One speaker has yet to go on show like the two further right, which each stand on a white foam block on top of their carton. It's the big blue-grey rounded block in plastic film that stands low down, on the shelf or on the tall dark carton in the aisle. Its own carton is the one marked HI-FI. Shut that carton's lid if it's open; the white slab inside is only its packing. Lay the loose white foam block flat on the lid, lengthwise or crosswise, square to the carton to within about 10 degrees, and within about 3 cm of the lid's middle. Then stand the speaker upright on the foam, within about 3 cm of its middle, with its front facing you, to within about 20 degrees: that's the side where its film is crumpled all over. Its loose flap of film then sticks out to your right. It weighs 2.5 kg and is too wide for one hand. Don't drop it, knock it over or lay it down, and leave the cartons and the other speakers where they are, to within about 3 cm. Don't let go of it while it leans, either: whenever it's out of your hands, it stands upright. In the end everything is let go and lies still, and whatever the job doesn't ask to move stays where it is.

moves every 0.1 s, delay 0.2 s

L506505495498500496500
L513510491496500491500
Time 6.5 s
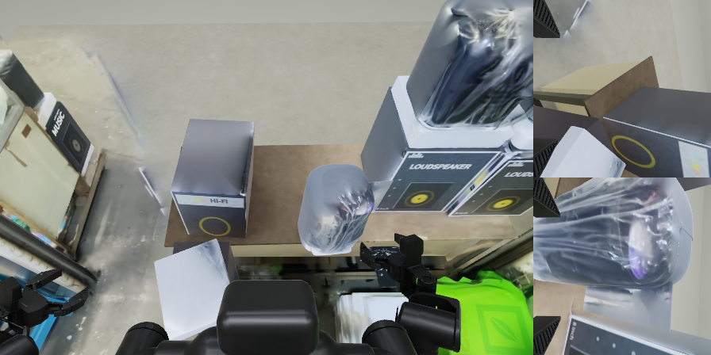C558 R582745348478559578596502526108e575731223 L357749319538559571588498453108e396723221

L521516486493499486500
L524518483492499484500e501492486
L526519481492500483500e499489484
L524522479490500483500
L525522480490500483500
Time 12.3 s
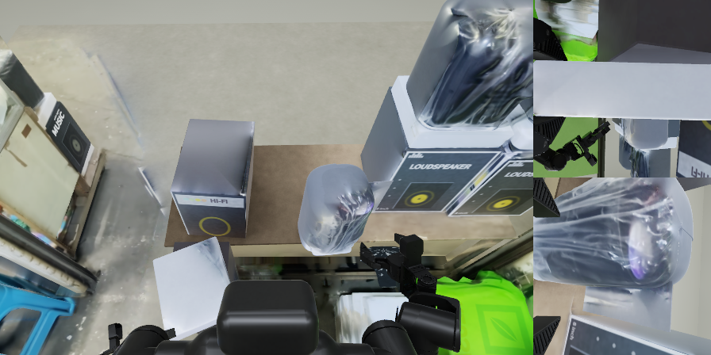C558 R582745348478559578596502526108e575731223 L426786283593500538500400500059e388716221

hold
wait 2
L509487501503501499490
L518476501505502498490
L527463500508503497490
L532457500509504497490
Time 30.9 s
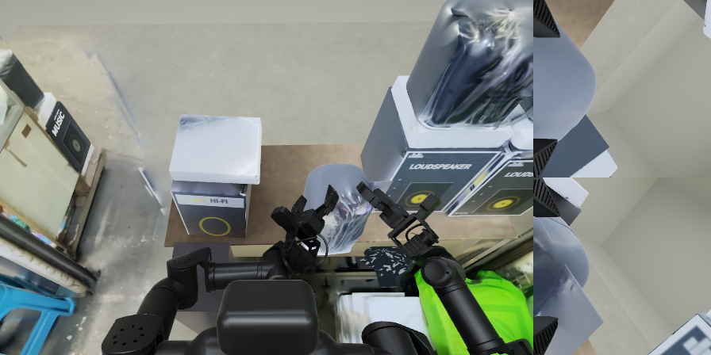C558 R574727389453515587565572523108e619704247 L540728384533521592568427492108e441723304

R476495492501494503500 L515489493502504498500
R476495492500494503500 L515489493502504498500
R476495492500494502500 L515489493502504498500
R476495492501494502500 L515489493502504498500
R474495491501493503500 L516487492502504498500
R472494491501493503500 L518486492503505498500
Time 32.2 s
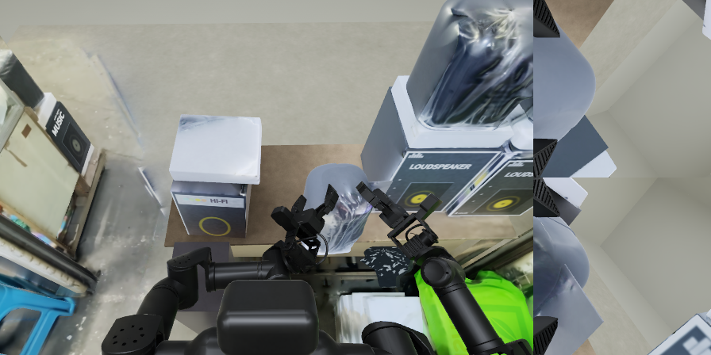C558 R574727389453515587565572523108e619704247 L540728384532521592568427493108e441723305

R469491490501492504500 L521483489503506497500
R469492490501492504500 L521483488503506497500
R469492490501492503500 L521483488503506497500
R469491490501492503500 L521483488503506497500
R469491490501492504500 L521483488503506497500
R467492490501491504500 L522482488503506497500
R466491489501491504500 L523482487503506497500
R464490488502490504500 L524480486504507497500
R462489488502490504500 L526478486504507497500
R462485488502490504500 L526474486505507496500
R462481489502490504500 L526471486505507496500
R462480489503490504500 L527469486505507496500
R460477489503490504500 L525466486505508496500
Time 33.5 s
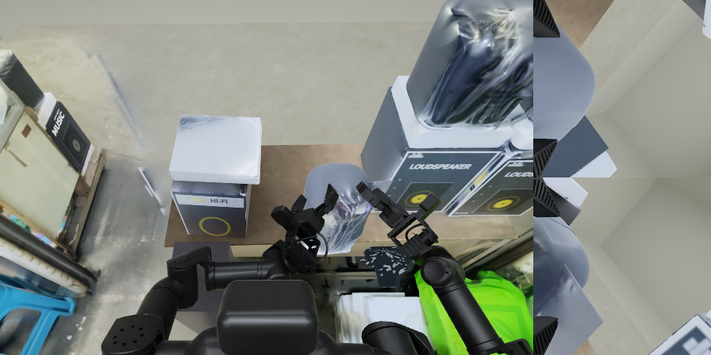C558 R574727389453515587565572523108e619704247 L540728384532521592568427493108e441723305

R459474489503490504500 L524462486505508495500
R458472489503490504500 L523460486506507495500
R459473489503490504500 L523460486506507495500
R458475489503489504500 L522461486506507496500
R458474489503489504500 L522460486506508496500
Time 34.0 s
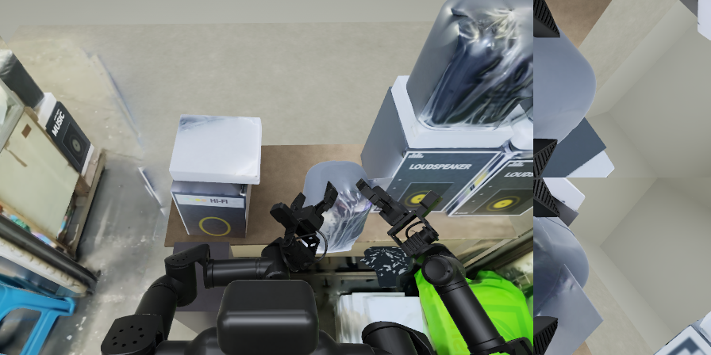C558 R573724389453515587565572523108e619703248 L539725385532522592569428493108e440721306

R458474489502490504500 L522460486506508495500
R458474488502490504500 L522460486505507495500
R458475488503490503500 L522461486505507495500
R458475488503490503500 L522461486505508495500
R459477487502490504500 L523463485506508495500
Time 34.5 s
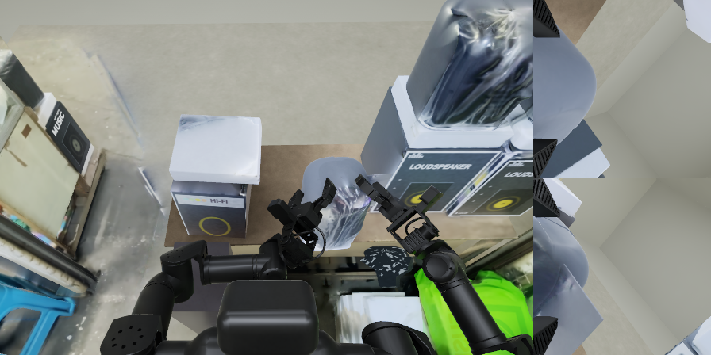C558 R571719390453514587565572523108e620702249 L537720386532522592569428493108e438720308

R459477487502489504500 L522463485506507495500
R457476487503489503500 L521463486506507496500
R456475488503490503500 L520461487506507496500
R457475488503490503500 L520461487505507495500
R457476488503489504500 L520462486505507495500
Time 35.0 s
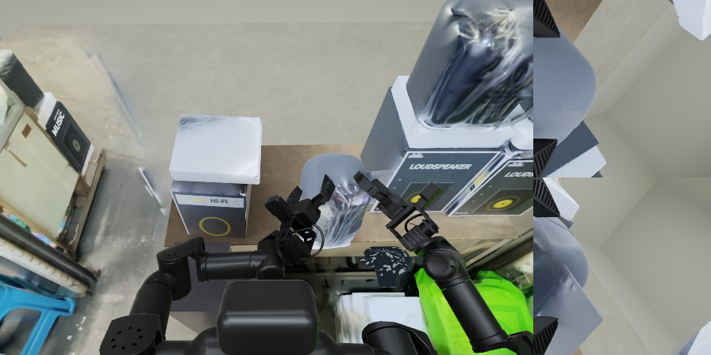C558 R569715391453515587565572523108e620702250 L535717386532522592569428493108e436718309

R457477487502490504500 L519462486506508496500
R457477487502490503500 L519462487506508496500
R457476487502489503500 L519462487505507495500
R457476487502490503500 L519462487505507495500
R457478486502490503500 L519463487505507496500
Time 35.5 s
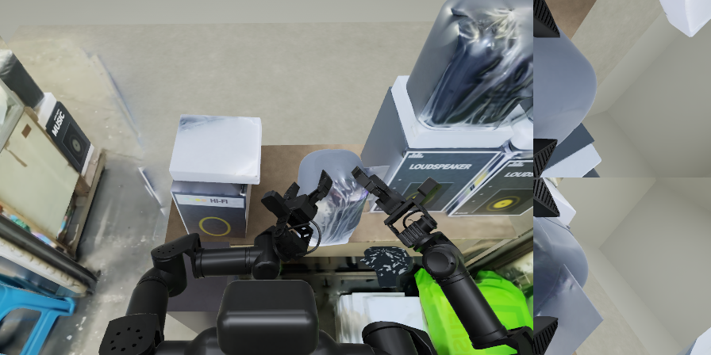C558 R567710392453514587565572524108e621701252 L533712387532522592569428493108e433716311

R457480485503489504500 L519465486506507496500
R458479486503489504500 L520464486506507495500
R458478486502490503500 L519464487506507495500
R457477486502490503500 L519462487506508495500e501488509
R457477486503490503500 L518463487505508496500e501488509
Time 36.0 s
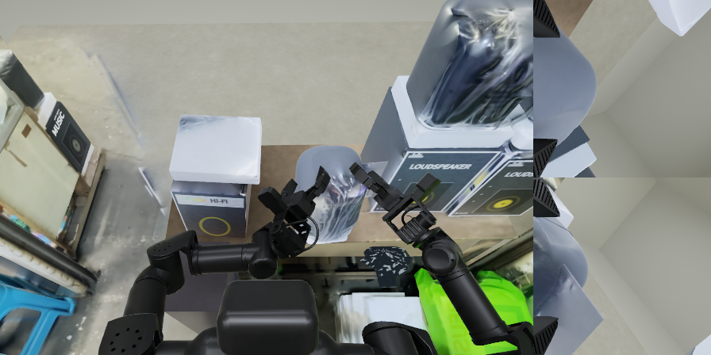C558 R565706393452514587565572524108e621700254 L531709388532522592569428493108e431714312

R457478486503490503500 L519463486506507496500
R458478486502490503500 L519463486506507496500
R458477485502490504500 L519463486506507496500
R458476485503489503500 L518462486505507496500
R458477485503489503500 L518464487505508496500
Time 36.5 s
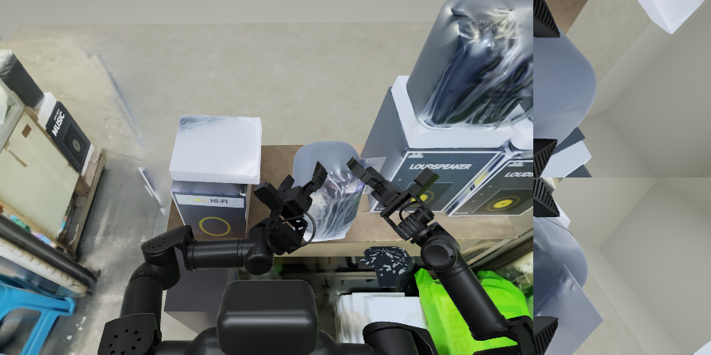C558 R562702394453515587565572523108e622699256 L528704389532522592569428493108e429711314

R458477485502490503500 L519464487506508495500
R459480485502490503500 L520466486506507495500
R460479485503490503500 L520465486506507496500
R459478484503490503500 L520463486506508496500
R459478484502490503500 L519463486506508496500
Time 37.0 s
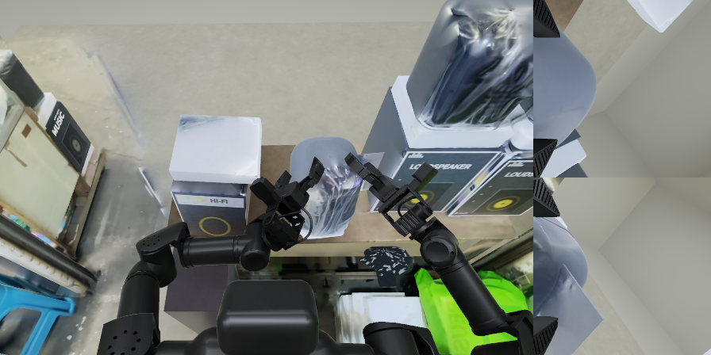C558 R560698395452514587565572524108e622698259 L526700390532522592569428494108e427709315

R459478485502490503500 L519463486506508495500
R459478485503490503500 L519464486505508495500
R459478484503490503500 L519464486505507496500
R459477484502490503500 L519463485506507496500
R459478484502490503500 L519463486506508496500
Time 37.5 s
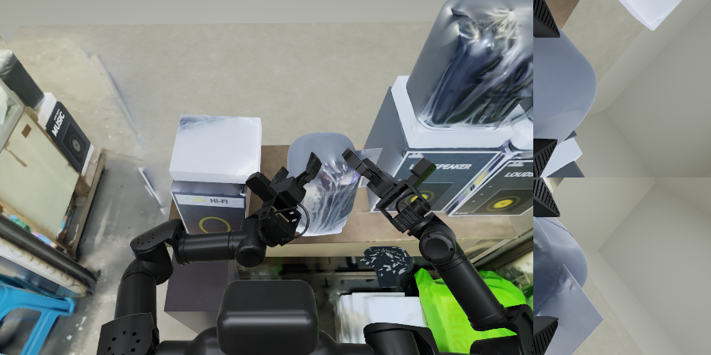C558 R557694396453514587565572524108e622697261 L524696391532523592569428494108e424707316

R459478484503489502500 L519464486506508496500e501488507
R459478484503489502500 L519464486506508496500
R461480483503490503500 L521467484506508496500
R461482482502490503500 L522468484506508496500
R462480483502490503500 L522466484505508496500
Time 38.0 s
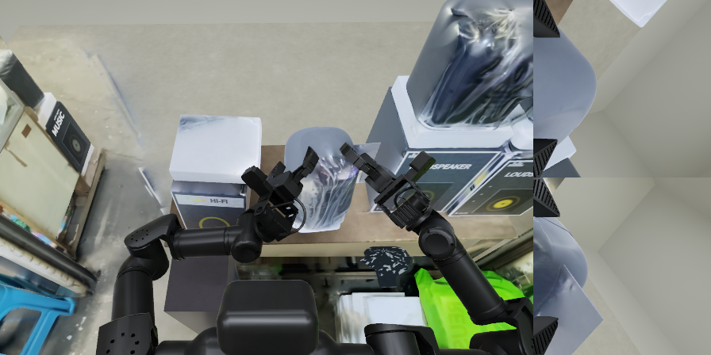C558 R555689397452514587565572524108e622696264 L521691393532522592569428493108e422703318

R461477483503490503500 L521463485506507496500
R461477483503490502500 L521463485506507496500
R461479482502490502500 L522464484506508497500
R461478482502489502500 L522464484506508497500
R461478482502489502500 L521464484505508496500
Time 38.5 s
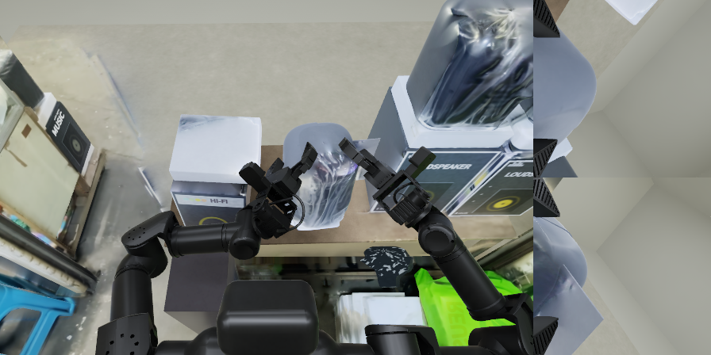C558 R554685398453514587565572523108e622695266 L520687393532522592569428494108e421701319

R461480482502489502500 L521465484505508496500
R462481482502489503500 L522466484506508497500
R462482482502489502500 L522466484506508497500
R463485482502490502500 L523468483505508496500
R464485482502490502500 L524468483505508496500
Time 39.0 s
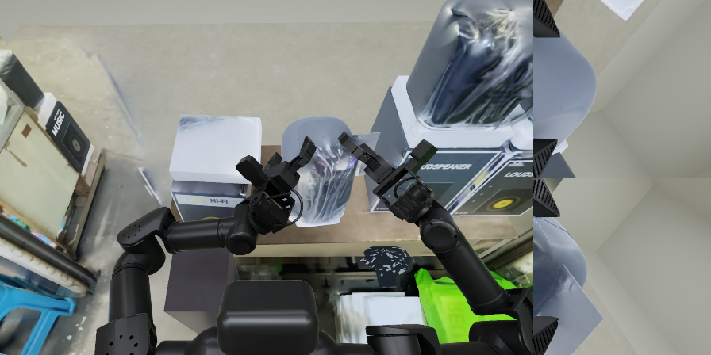C558 R552679398453514587565572524108e622694269 L518682394532522592569428494108e420698320

R464483482502490503500 L524466483506508497500
R464480482502489503500 L524463483506508497500
R465481482502489502500 L525464482506508496500
R465482483502490502500 L525466482506508496500
R466483483501490502500 L526466482505509497500e507487507
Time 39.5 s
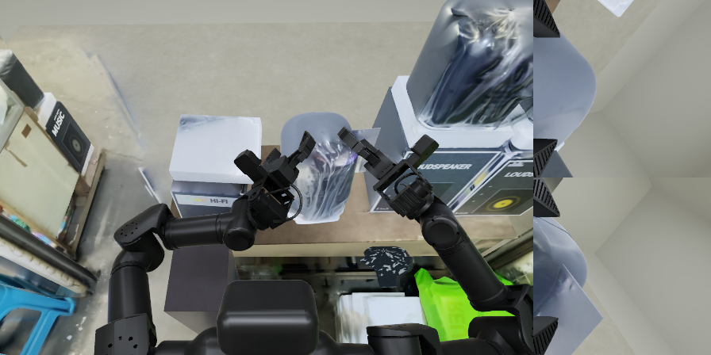C558 R552674399453513587565572524108e622693271 L517678395531522592569428494108e420696321

R466482483501490502500 L526465482505509497500e507485507
R466481483502489502500 L526464481506508497500
R465483483502489502500 L525466481506508497500
R466484483502490502500 L526467481506509496500
R467484482502490502500 L527468481506509496500
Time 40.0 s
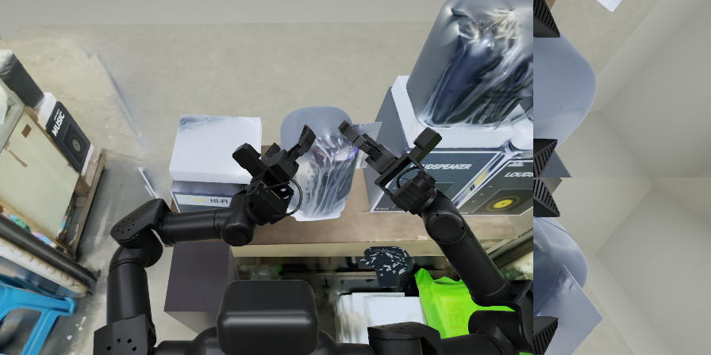C558 R551669399453513587565572524108e622691274 L517673396531523592569428494108e420692322

R467484483502490502500 L527467481506509497500
R467483483502490502500 L527466481506508497500
R466482483502490502500 L526465482506508497500
R466483483501490502500 L526466482506508497500
R466483483502490502500 L526466483506508497500
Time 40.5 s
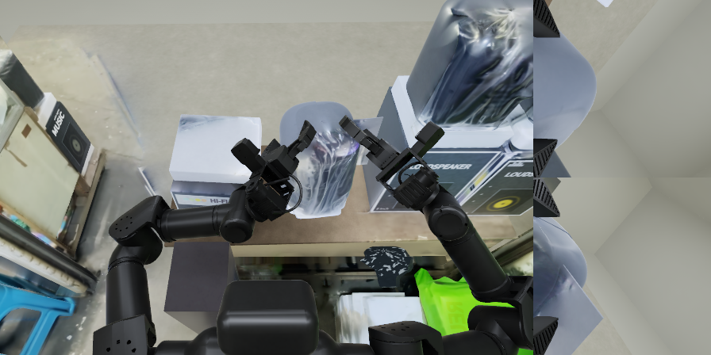C558 R551665400453513587565572524108e622690276 L517669396531523592569428494108e420689323

R466483483502489502500 L526467483505508497500e507485505
R466483483502489503500 L525467483505508497500e506484505
R465483483502490503500 L525467483506508497500
R465484483501490502500 L524469483506508497500
R464483483501489502500 L524469483506508497500
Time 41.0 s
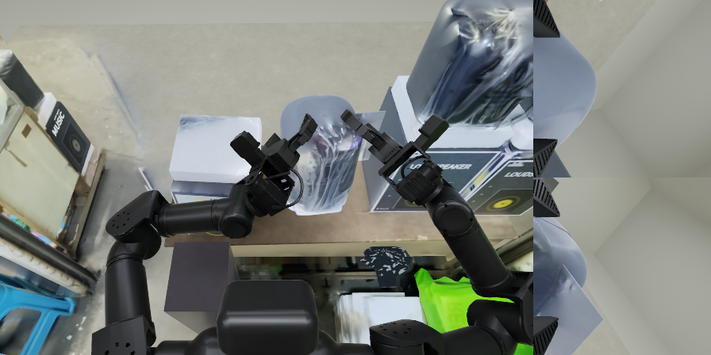C558 R551660400453513587565572524108e621688278 L517663396532522592569428494108e420685324

R464483482502489502500 L524469483506508497500
R464484482502489503500 L524469484505508497500
R464484483502489503500 L524470484505508498500e506484504
R464483483502489502500 L524468484506508498500e506483504
R463482482502489502500 L523468483506508498500
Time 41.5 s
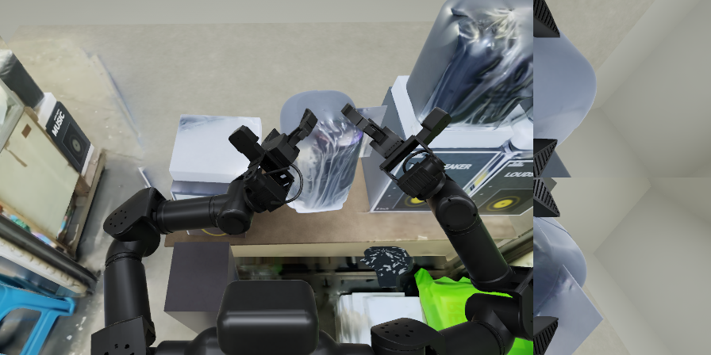C558 R551656401454514587565572523108e621687281 L517659397532522592569428494108e420682325

R464483482502489502500 L524470484506508497500
R463482483502489503500 L523469484506508497500
R464482483502489503500 L524469484506508497500
R464481483503489502500 L524468483506508497500
R464482483503489502500 L524468483506508498500e506483503
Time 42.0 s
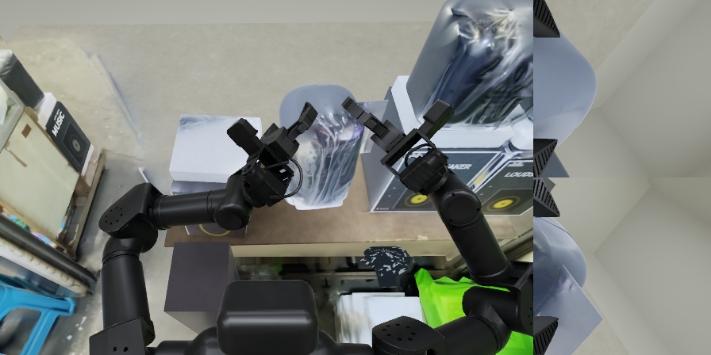C558 R550651402453514587565572523108e620686284 L516654397532522592569428494108e419677325

R464482483502489502500 L525468483505508498500e506481503
R464484483502489502500 L524469483506508498500
R463484483502489502500 L524470484506508497500
R463484483502489502500 L524470484506508497500
R463482483502489502500 L524469484506508498500
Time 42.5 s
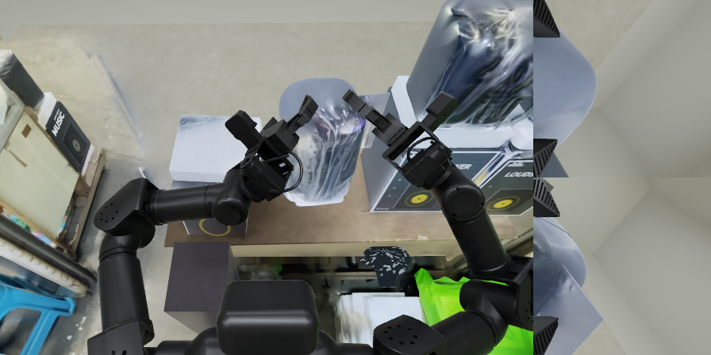C558 R550646402453514587565572524108e618685287 L516649398532523592569428494108e419673326

R463481482503489502500 L524468483507508498500
R463481483503489502500 L524468483506508497500
R463481483502489502500 L524469483506508497500e505483501
R464481483502489502500 L525469483506508498500e505481501
R463481483503488502500 L525469483507508498500
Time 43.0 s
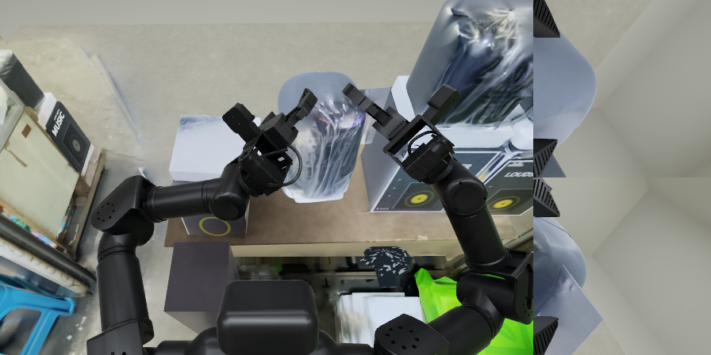C558 R549641403454514588565572523108e617683290 L515645399532523592569427495108e419670326

R463482483503488502500 L524470483506508498500
R463482483502489502500 L525470483506508498500
R463481483502489502500 L525469483506508498500
R463481483503489502500 L525470483506508498500
R463481483503489502500 L525470482506509498500
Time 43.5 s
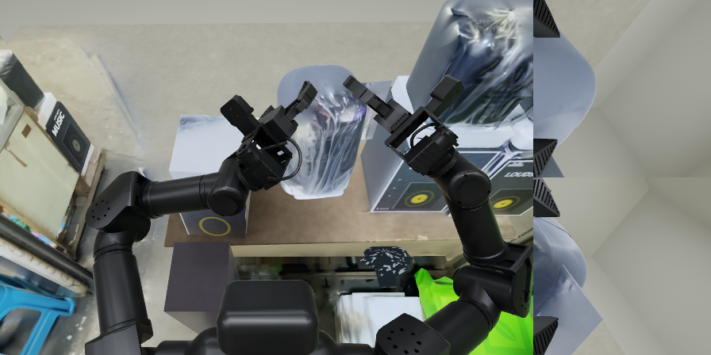C558 R548637403453514587565572524108e615681294 L514640399531523592569428495108e419665326

R463481483503489501500 L526470482506509498500e505484500
R464481483503489501500 L526470482506509498500e505483500
R463481483503489502500 L525470482507508498500
R462482483502489502500 L524471483506508498500
R462482483502489501500 L524471483506508498500
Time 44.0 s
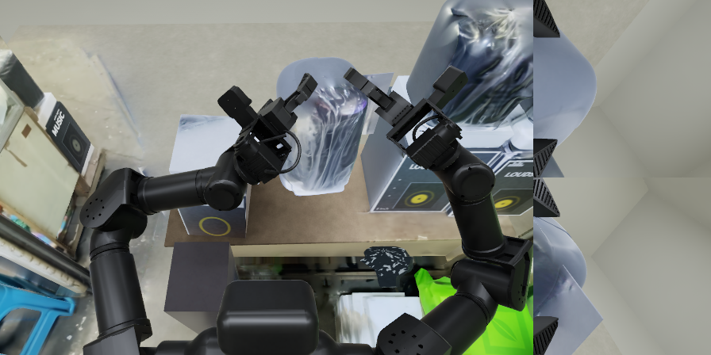C558 R548632404453513587565572524108e614679297 L514635400532523592569428494108e418660325

R462480482503488501500 L525469483506508498500
R463479483503489502500 L525469482506508498500
R463480483503489502500 L526470482506508498500
R464481483503489502500 L527471481506508498500e506484499
R464481483503489501500 L527471481506509498500e505484498
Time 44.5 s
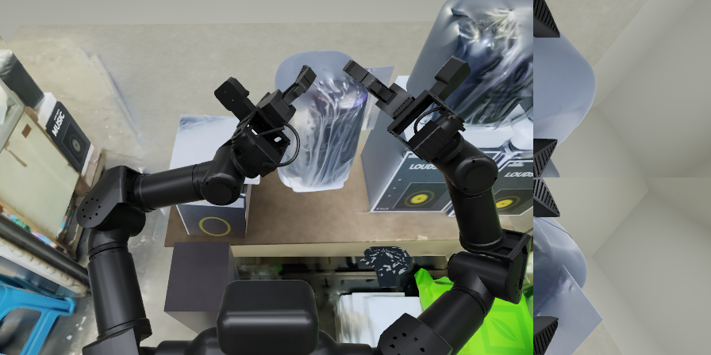C558 R547627405453514587565572524108e612677300 L513630401532523592569428495108e418658325

R462481483503489501500 L526471482507509499500
R460481483503489501500 L524472483506508499500
R460481482503489501500 L524472483506508499500
R461479482503488501500 L525471482506508498500
R461480482503488501500 L525471482506508498500
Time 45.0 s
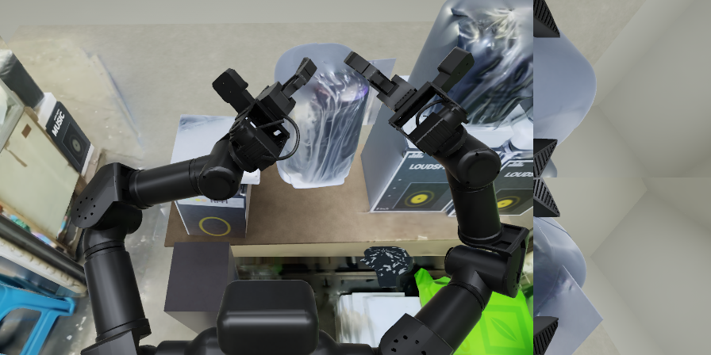C558 R547623405454514588565572523108e610674303 L512626401532523592569428494108e418653324

R462480483503489501500 L526471481506508498500
R462480483503489501500 L527471481506508499500
R462480483503489501500 L527471481506509499500e506485498
R462480483503489501500 L527472480506509498500e505485497
R461481482503489501500 L526474481506508499500
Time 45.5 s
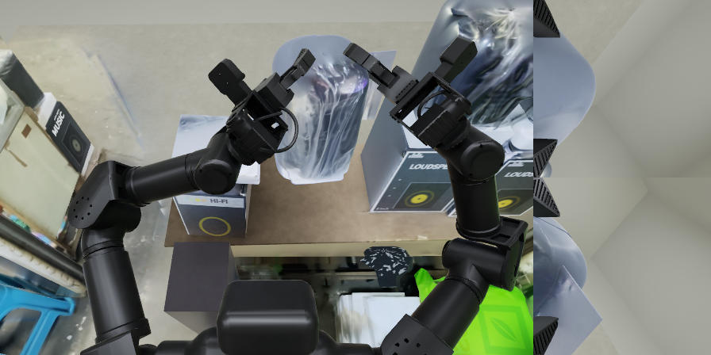C558 R545618406453514587565572524108e608671305 L511621402532523592569428494108e418651323

R458483482503489501500 L523477482506508499500
R456484483503488501500 L521478483506508499500
R454484484504488501500 L519478483505508499500
R454483483504489501500 L520476483505509499500
R454483483504489501500 L520476483506509499500
